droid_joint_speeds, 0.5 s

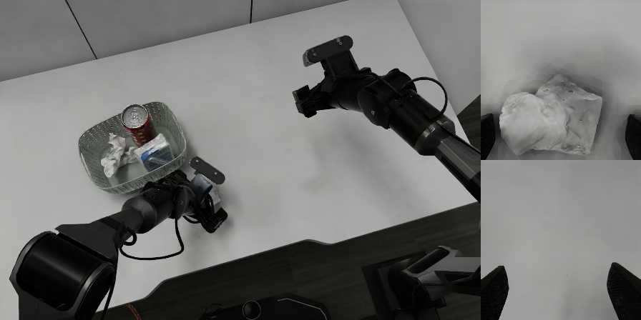R joints 16 85 -61 -3 35 2, 375 -204 221, 58 16 -80, 26 -96 0, 73. L joints -41 110 -50 -16 16 32, 264 55 13, 17 -27 -95, -84 -54 0, 98. Camera 20 31 933, 33 -8 -94, -24 -97 0

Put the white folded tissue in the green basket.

[0.00, 0.00, 0.00, 0.00, 0.00, 0.00, 0.26, 0.00, 0.00, 0.00, 0.01, 0.01, 0.00, 0.20]
